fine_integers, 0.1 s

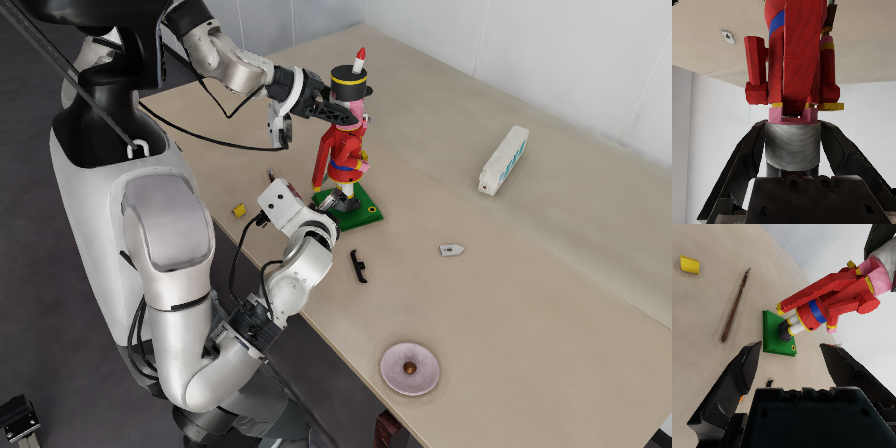R 249 -41 95, 62 71 -35, 66 -22 71, 69. L 339 29 208, 82 -27 -50, 30 95 -2, 56. Camera -66 -547 624, 40 61 -69, 83 -56 0
24935,-4062,9487,16804,19526,17853,6891,33919,2934,20761,3050,20832,-2064,5559

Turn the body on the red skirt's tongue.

24935,-4061,9488,16795,19531,17849,6946,33747,2418,20740,5435,20422,-3243,4528
